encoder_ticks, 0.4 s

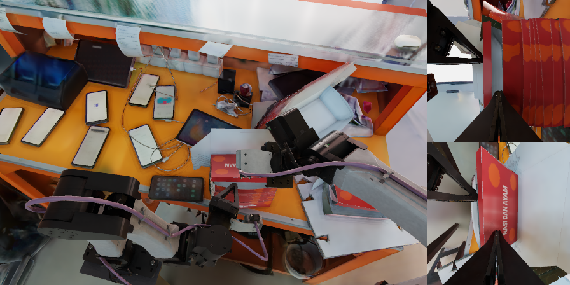R joints 49 92 79 -49 -5 -56, 249 -6 203, 25 41 -88, 92 19 35, 0. L joints -81 92 20 58 -71 77, 200 53 166, 98 -17 -8, -8 2 -100, 0. Camera -97 37 812, 54 12 -83, 22 -97 0
2604,3089,2943,1493,1994,1417,0,1124,3092,2270,2709,1240,2924,0

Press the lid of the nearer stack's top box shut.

2605,3089,2942,1493,1994,1417,0,1109,3119,2278,2726,1237,2910,0
